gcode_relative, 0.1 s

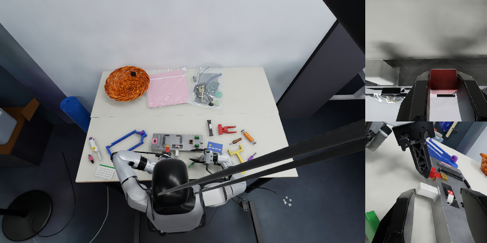R 236 -84 74, 17 98 -3, 87 -14 47, 40. L 269 51 29, 64 -7 -76, 11 99 0, 19. Camera -104 -33 1046, 49 -1 -87, -5 -100 -2

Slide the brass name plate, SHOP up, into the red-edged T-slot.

T2 G91 G1 X1.5 Y0.3 Z1.0 A0.0 B0.0 C0.0 S32.1
